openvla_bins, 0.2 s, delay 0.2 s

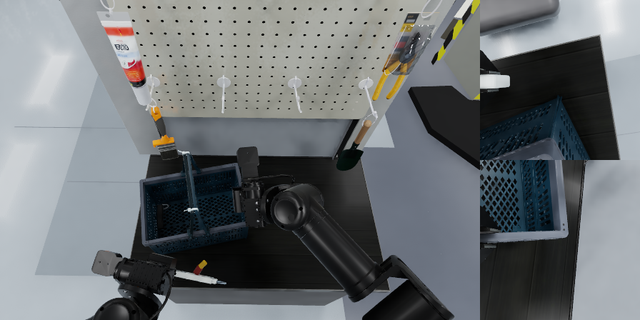R 8 94 881, -11 0 99, 98 -17 11, 10. L -186 293 807, 5 30 95, 18 -94 29, 14. Camera 950, 0 -52 -86

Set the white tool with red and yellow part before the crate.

128 128 128 128 128 128 0 131 132 137 128 128 128 1
